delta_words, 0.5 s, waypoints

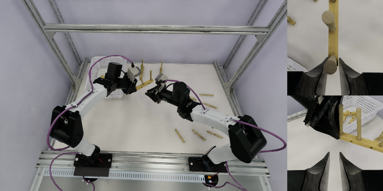R 13 687 488, -84 12 53, 54 4 84, 16. L -61 733 548, 68 59 43, 54 0 -84, 18. Camera 928, -1 83 56, 100 1 0

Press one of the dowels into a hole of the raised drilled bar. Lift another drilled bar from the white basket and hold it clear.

R right 63 down 59 near 42 tipnear 19 cw 8 tipright 18 close 1 L right 1 down 8 away 21 ccw 13 close 18
